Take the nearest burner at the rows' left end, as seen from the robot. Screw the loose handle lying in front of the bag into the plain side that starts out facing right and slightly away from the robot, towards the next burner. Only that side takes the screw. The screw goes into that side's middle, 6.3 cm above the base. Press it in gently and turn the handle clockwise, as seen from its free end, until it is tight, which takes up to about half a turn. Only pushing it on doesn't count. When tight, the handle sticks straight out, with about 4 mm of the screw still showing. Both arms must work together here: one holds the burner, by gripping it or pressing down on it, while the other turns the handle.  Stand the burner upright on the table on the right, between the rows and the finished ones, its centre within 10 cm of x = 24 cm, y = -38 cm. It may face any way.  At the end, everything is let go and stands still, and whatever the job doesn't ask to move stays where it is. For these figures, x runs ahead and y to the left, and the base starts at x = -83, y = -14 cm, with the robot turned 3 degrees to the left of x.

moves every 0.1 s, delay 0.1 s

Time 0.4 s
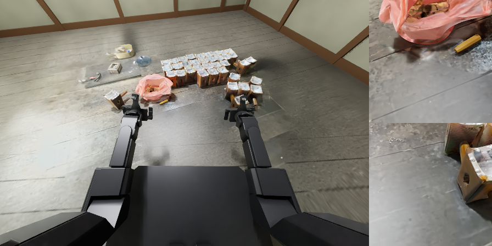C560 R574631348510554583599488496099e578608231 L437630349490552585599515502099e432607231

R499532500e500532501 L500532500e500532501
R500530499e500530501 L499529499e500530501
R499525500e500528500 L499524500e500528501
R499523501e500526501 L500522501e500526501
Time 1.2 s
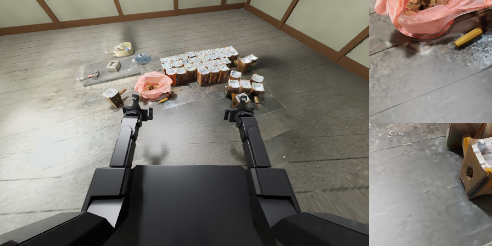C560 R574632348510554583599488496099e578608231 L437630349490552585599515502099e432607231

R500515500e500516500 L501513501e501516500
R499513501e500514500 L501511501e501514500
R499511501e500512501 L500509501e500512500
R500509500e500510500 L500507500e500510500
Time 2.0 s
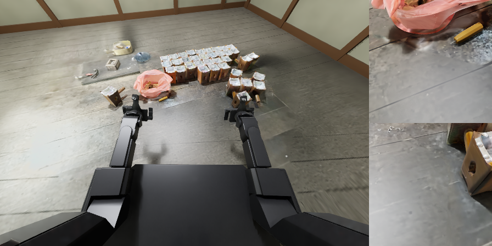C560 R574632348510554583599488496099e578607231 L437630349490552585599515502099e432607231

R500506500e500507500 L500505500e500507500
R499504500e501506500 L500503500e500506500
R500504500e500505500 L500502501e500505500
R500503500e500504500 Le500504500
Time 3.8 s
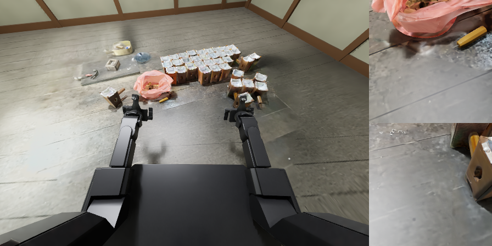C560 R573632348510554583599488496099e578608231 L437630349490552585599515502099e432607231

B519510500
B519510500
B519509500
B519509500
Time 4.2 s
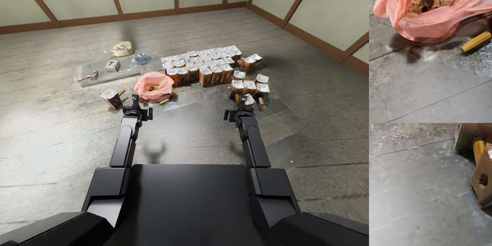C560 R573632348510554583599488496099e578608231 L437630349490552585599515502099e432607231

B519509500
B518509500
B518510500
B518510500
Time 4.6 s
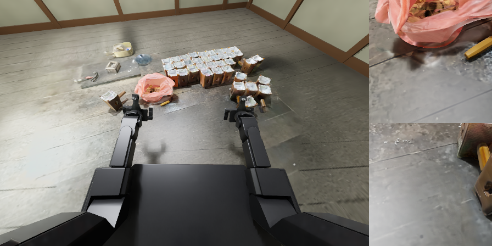C560 R573632348510554583599488496099e578608231 L437630349490552585599515502099e432607231

B519510500
B519510500
B519509500
B519509500
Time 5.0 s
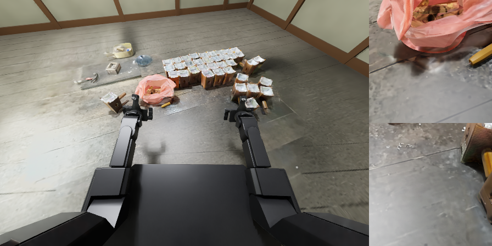C560 R573632348510554583599488496099e578608231 L437630349490552585599515502099e432607231

B519509500
B519509500
B519510500
B519510500
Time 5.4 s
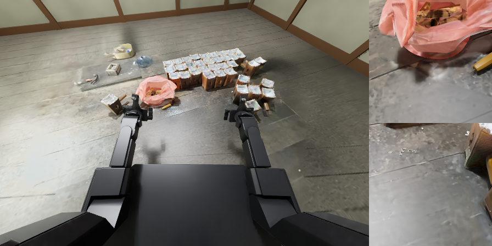C560 R573632348510554583599488496099e578608231 L437630349490552585599515502099e432607231

B518510500
B518510500
B518509500
B519509500
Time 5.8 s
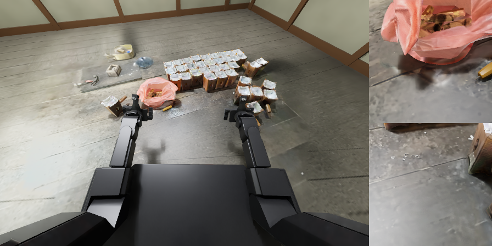C560 R573632348510554583599488496099e578608231 L437630349490552585599515502099e432607231

B519509500
B519509500
B519510500
B519510500
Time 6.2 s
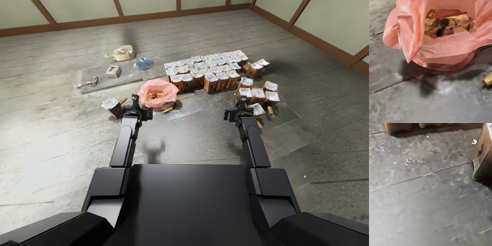C560 R573632348510554583599488496099e578608231 L437630349490552585599515502099e432607231

B519510500
B519510500
B519509500
B518509500
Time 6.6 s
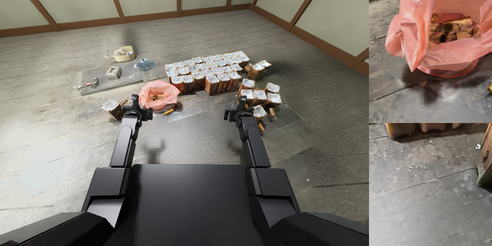C560 R573632348510554583599488496099e578608231 L437630349490552585599515502099e432607231

B518509500
B518510500
B519510500
B519510500
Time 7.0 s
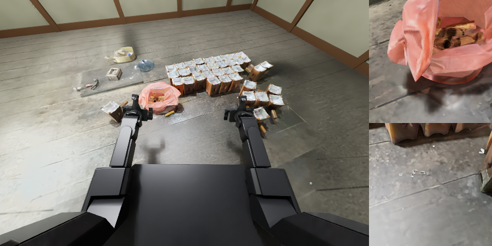C560 R573632348510554583599488496099e578608231 L437630349490552585599515502099e432607231

B519510500
B519509500
B519509500
B519509500
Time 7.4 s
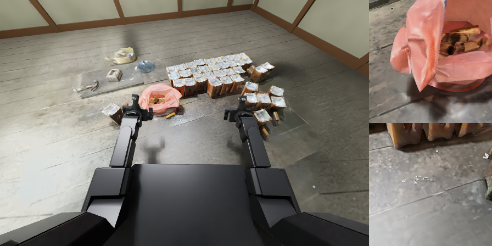C560 R573632348510554583599488496099e578608231 L437630349490552585599515502099e432607231

B519509500
B519510500
B518510500
B518510500
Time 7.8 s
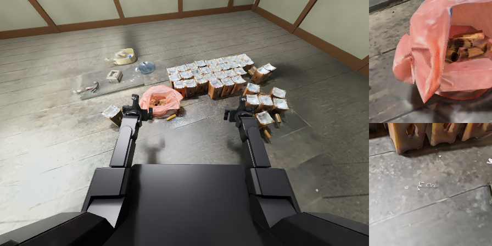C560 R573632348510554583599488496099e578608231 L437630349490552585599515502099e432607231

B518510500
B519509500
B519509500
B519509500
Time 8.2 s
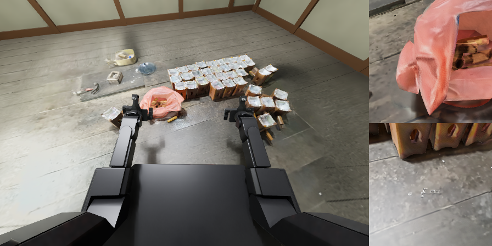C560 R573632348510554583599488496099e578608231 L437630349490552585599515502099e432607231

B519509500
B519510500
B519510500
B519510500
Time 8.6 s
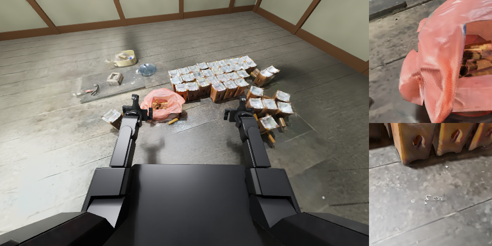C560 R573632348510554583599488496099e578608231 L437630349490552585599515502099e432607231

B519510500
B519509500
B518509500
B518509500
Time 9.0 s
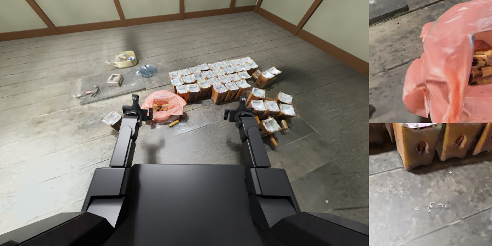C560 R573632348510554583599488496099e578608231 L437630349490552585599515502099e432607231

B518509500
B518510500
B519510500
B519510500
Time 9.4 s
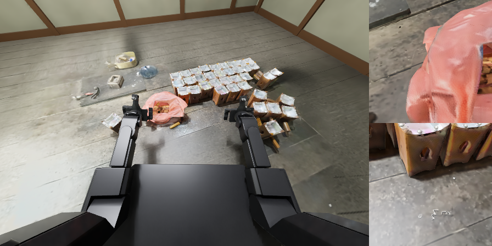C560 R573632348510554583599488496099e578608231 L437630349490552585599515502099e432607231

B519510500
B519509500
B519509500
B519509500
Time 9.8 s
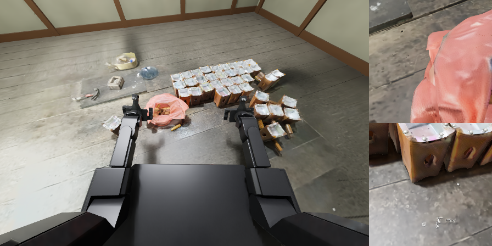C560 R573632348510554583599488496099e578608231 L437630349490552585599515502099e432607231

B519509500
B519510500
B519510500
B518510500
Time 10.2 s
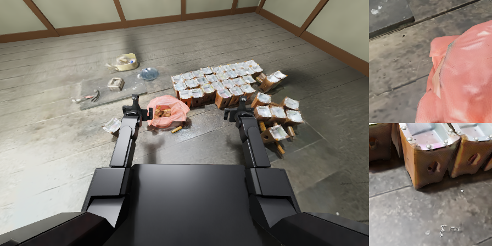C560 R573632348510554583599488496099e578608231 L437630349490552585599515502099e432607231

B518510500
B518509500
B519509500
B519509500
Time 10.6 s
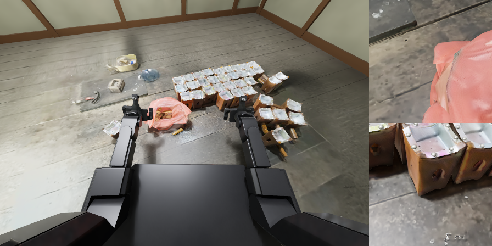C560 R573632348510554583599488496099e578608231 L437630349490552585599515502099e432607231

B519509500
B519510500
B519510500
B519510500
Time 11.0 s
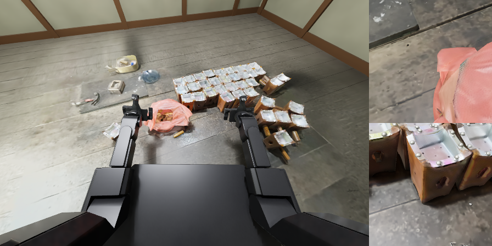C560 R573632348510554583599488496099e578608231 L437630349490552585599515502099e432607231

B519510500
B519509500
B518509500
B518509500
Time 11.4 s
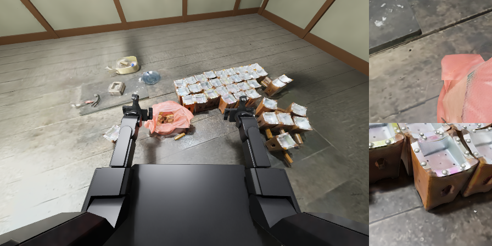C560 R573632348510554583599488496099e578608231 L437630349490552585599515502099e432607231

B518509500
B519510500
B519510500
B519510500
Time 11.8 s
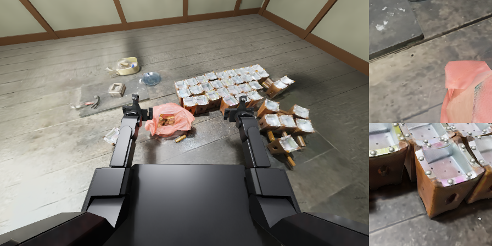C560 R573632348510554583599488496099e578608231 L437630349490552585599515502099e432607231

B519510500
B519509500
B519509500
B519509500
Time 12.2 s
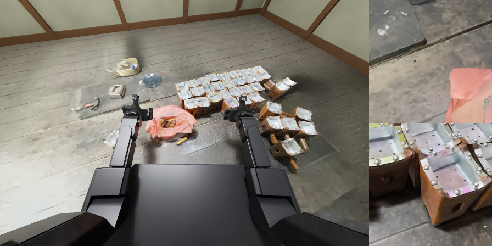C560 R573632348510554583599488496099e578608231 L437630349490552585599515502099e432607231

B519509500
B519510500
B518510500
B518510500
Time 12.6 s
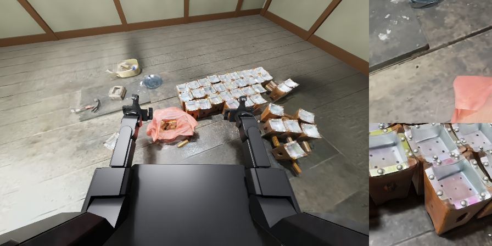C560 R573632348510554583599488496099e578608231 L437630349490552585599515502099e432607231

B518510500
B519509500
B519509500
B519509500
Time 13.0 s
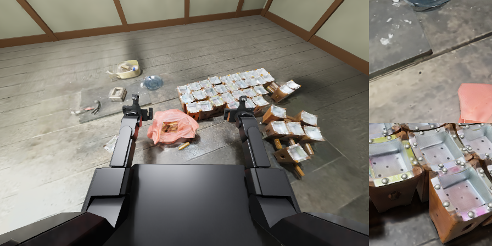C560 R573632348510554583599488496099e578608231 L437630349490552585599515502099e432607231

B519509500
B519510500
B519510500
B514508500
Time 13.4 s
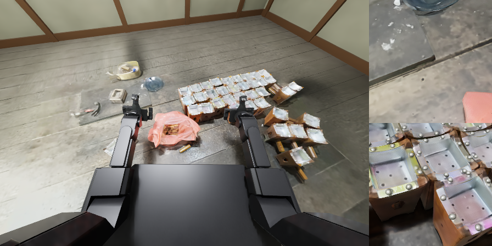C560 R573632348510554583599488496099e578608231 L437630349490552585599515502099e432607231

B509505500
B505503500
hold
hold
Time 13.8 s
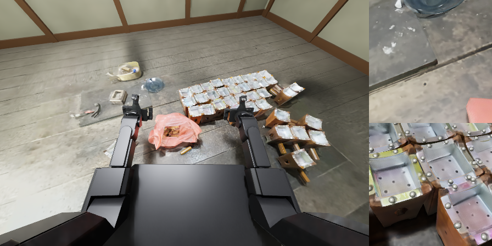C560 R573632348510554583599488496099e578607231 L437630349490552585599515502099e432607231

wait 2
Re514497502
Re528492506
R499501500500498498500e538487509
Re538486511
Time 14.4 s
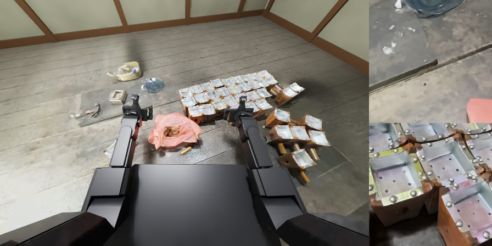C560 R574632348511554583599488495099e583606232 L437630349490552585599515502099e432607231

R498500501e537484515
Re538481518
R502501499e539478519
R503503497e539476520
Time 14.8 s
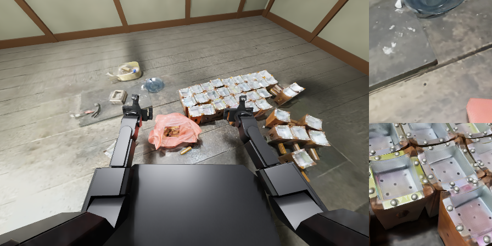C560 R573632349510554584599488496099e594601237 L437630349490552585599515502099e432607231

R502503497e537474523
R501503497e534473525
R503504496e532471526
R504505496e530470528
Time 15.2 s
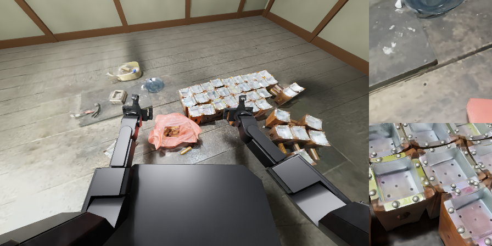C560 R572631349509553584599488496099e604593244 L437630349490552585599515502099e432607231

R505505495e527469529
R506505496e524468530
R507505496e521467531
R507505496e519466533
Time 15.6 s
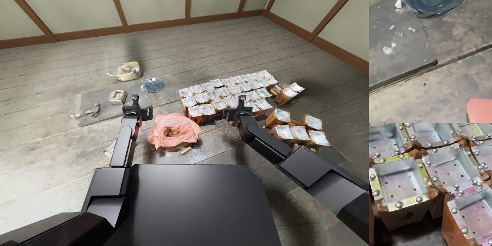C560 R572631349509553584599489497099e612585253 L437630349490552585599515502099e432607231

R508505495e516465533
R507504496e512468530
R509504496
R508504496
